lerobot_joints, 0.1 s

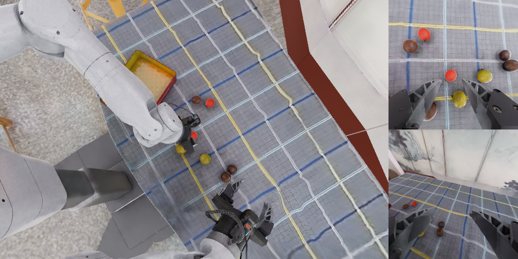R joints -91 -82 117 -119 -25 52 61, 465 -296 246, 80 24 -56, 28 -96 0, 79. L joints 22 -77 14 -82 -137 7 61, 420 -51 55, 29 -9 -95, -3 -100 8, 45. Camera 360 -189 878, 10 17 -98, 86 -51 0
{"right_j1.pos": -91.0, "right_j2.pos": -82.4, "right_j3.pos": 117.1, "right_j4.pos": -119.1, "right_j5.pos": -25.1, "right_j6.pos": 51.8, "right_j7.pos": 61.4, "right_grip.pos": 100, "left_j1.pos": 22.2, "left_j2.pos": -76.6, "left_j3.pos": 13.9, "left_j4.pos": -81.9, "left_j5.pos": -136.8, "left_j6.pos": 6.5, "left_j7.pos": 61.4, "left_grip.pos": 58}

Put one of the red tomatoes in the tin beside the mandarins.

{"right_j1.pos": -91.0, "right_j2.pos": -82.4, "right_j3.pos": 117.1, "right_j4.pos": -119.1, "right_j5.pos": -25.1, "right_j6.pos": 51.8, "right_j7.pos": 61.4, "right_grip.pos": 100, "left_j1.pos": 24.1, "left_j2.pos": -78.9, "left_j3.pos": 15.1, "left_j4.pos": -76.1, "left_j5.pos": -135.5, "left_j6.pos": 7.7, "left_j7.pos": 58.6, "left_grip.pos": 51}
